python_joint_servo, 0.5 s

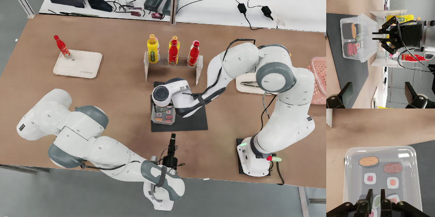R joints 30 30 45 -120 -56 132 116, 222 18 89, 32 -2 -95, -5 -100 1, 18. L joints -120 45 2 -101 66 86 120, -2 -50 145, 98 -8 -15, 16 2 99, 87. Camera -303 -1 1181, 41 2 -91, 7 -100 2
right.servo_j([0.516, 0.527, 0.781, -2.094, -0.986, 2.304, 2.028])
right.gripper.move(0.018)
left.servo_j([-2.094, 0.781, 0.030, -1.762, 1.150, 1.499, 2.100])
left.gripper.move(0.087)

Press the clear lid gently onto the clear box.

right.servo_j([0.511, 0.496, 0.776, -2.128, -0.998, 2.313, 2.052])
left.servo_j([-2.088, 0.791, 0.024, -1.732, 1.129, 1.483, 2.136])
left.gripper.move(0.088)
